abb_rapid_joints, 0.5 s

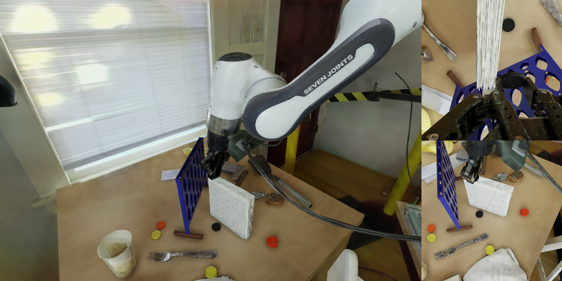R joints 0 19 8 -111 -14 142 33, 668 73 220, 23 -6 -97, 26 97 0, 30. Camera 429 522 601, 42 -78 -47, -89 -45 -7
MoveAbsJ [0.0,19.3,7.8,-111.2,-13.8,142.2,32.6], vmax, fine, tool0;
g_MoveTo 30.0;

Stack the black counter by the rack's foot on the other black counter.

MoveAbsJ [14.5,23.9,-0.3,-110.4,-27.1,142.4,74.4], vmax, fine, tool0;
g_MoveTo 0.3;
